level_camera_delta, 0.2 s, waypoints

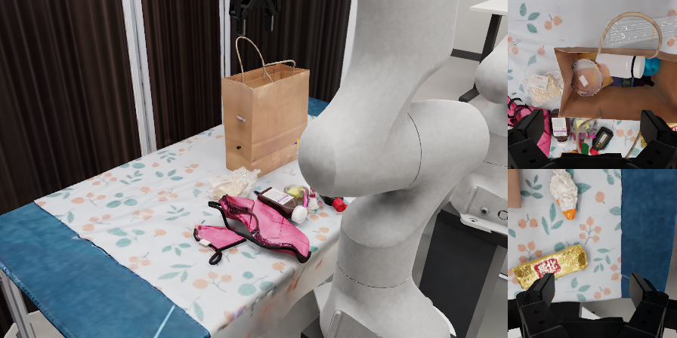R 330 304 1248, 1 100 1, 71 -1 71, 67. L 5 243 1095, -2 100 -2, 70 3 71, 85. Camera 616, 0 49 87, 100 -1 0

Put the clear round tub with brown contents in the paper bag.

R500500500500500500500 L498495498502500498501
